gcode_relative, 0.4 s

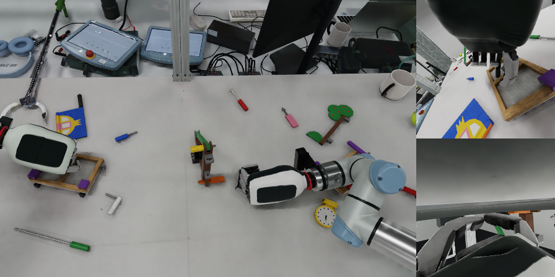R 539 -160 16, 72 56 -40, -58 81 8, 0, tips 21 117 197, 29 132 198, 11 102 144, -14 105 142, -31 108 141. L 594 368 20, 35 -9 -93, -24 -97 0, 23, tips -28 102 209, -31 138 211, -15 98 148, 10 103 143, 26 109 141. Camera 189 -13 804, 52 -6 -85, -5 -100 4

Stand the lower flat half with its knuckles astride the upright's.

T2 G91 G1 X0.3 Y-2.1 Z-3.7 A0.0 B0.0 C0.0 S8.0
T2 M100 (index) 0.8 -5.8 -2.5
